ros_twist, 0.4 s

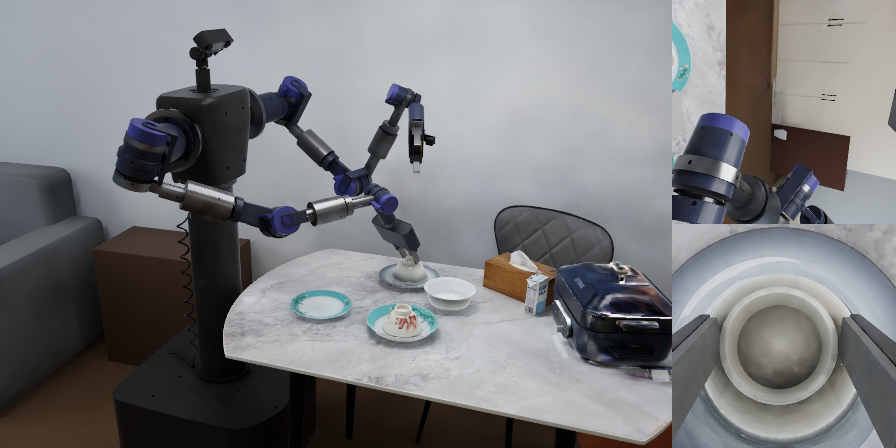R 548 229 85, 28 48 -83, 86 -51 -1, 51. L 576 136 449, 25 -89 -38, 7 -37 93, 90. Camera 983 -1675 907, -32 88 -34, 94 34 0

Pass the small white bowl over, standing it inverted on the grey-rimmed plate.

right_twist: {linear: {x: -0.002, y: 0.001, z: -0.007}, angular: {x: -0.01, y: -0.01, z: 0.02}}
right_gripper: {position: 0.071}
left_twist: {linear: {x: 0.000, y: 0.000, z: 0.000}, angular: {x: 0.00, y: 0.00, z: 0.00}}
left_gripper: {position: 0.090}
